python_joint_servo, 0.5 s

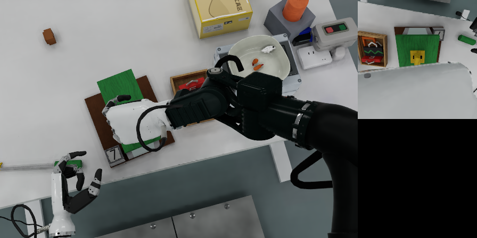R joints 90 -12 -22 62 -127 -24 23, 437 10 228, 17 3 -99, -14 99 0, 38, tips -27 121 160, -31 180 177, -33 125 126, -53 131 115, -72 137 105. L joints 4 10 -53 -77 65 25 -30, 389 123 157, 44 -85 27, 89 46 0, 44, tips 29 111 194, 30 190 204, 39 130 153, 60 135 147, 81 139 140. Camera 155 -14 1118, 28 -7 -96, -25 -97 0
right.servo_j([1.575, -0.204, -0.378, 1.087, -2.220, -0.422, 0.400])
right.gripper.move(0.038)
right.move_thumb(-0.027, 0.121, 0.160)
right.move_index(-0.031, 0.180, 0.177)
right.move_middle(-0.033, 0.125, 0.126)
right.move_ring(-0.053, 0.131, 0.115)
right.move_little(-0.072, 0.137, 0.105)
left.servo_j([0.077, 0.178, -0.921, -1.351, 1.143, 0.442, -0.522])
left.gripper.move(0.044)
left.move_thumb(0.029, 0.111, 0.194)
left.move_index(0.030, 0.190, 0.204)
left.move_middle(0.039, 0.130, 0.153)
left.move_ring(0.060, 0.135, 0.147)
left.move_little(0.081, 0.139, 0.140)

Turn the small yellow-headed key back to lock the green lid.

right.servo_j([1.518, -0.153, -0.394, 1.009, -2.246, -0.459, 0.380])
right.gripper.move(0.044)
left.servo_j([0.092, 0.162, -0.955, -1.352, 1.176, 0.419, -0.512])
left.gripper.move(0.042)
